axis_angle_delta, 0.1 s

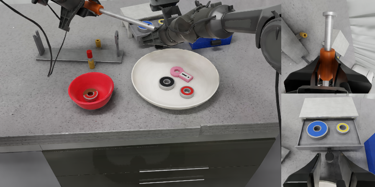R 501 -111 49, 74 22 -64, 29 -96 0, 35. L 501 69 149, 56 -43 -70, 56 -42 71, 24. Camera -133 -34 480, 69 -1 -72, -4 -100 -2

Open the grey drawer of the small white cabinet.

right position: 0.0 -0.2 2.3; rotation: -0.41 0.70 0.58 0.3; gripper: 3.8
left position: 0.0 0.0 0.0; rotation: 0.37 -0.93 0.05 0.1; gripper: 0.0
